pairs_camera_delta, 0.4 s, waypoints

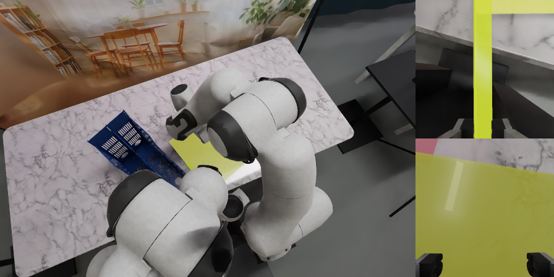R -47 -16 1025, 22 60 77, 58 56 -60, 76. L 74 308 922, 0 36 93, 78 -58 22, 14. Camera 986, 0 -35 -93

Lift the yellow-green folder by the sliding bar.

R: position x=+7 y=+7 z=+8 rotation rx=-0.7 ry=+0.7 rz=-1.0 grip=+2 | L: position x=+0 y=+0 z=-5 rotation rx=+0.3 ry=+0.0 rz=-0.6 grip=-14
